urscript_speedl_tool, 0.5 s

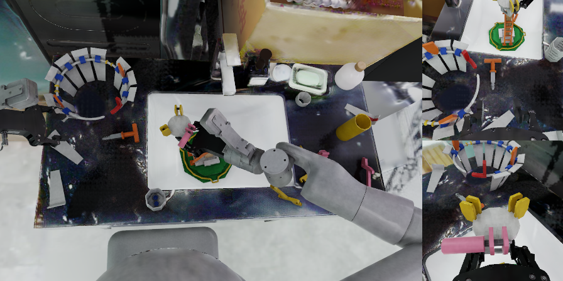R 48 768 267, -75 49 45, 49 -5 87, 34. L -239 710 247, 68 71 19, 27 0 -96, 45. Camera 881, 14 94 31, 99 -15 0

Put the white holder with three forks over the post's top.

speedl(in_tool([-0.025, 0.061, -0.083, -0.92, 0.34, 0.40]), a=5) # right
rq_move(255) # right
speedl(in_tool([0.000, 0.000, 0.000, 0.00, 0.00, 0.00]), a=5) # left
rq_move(89) # left
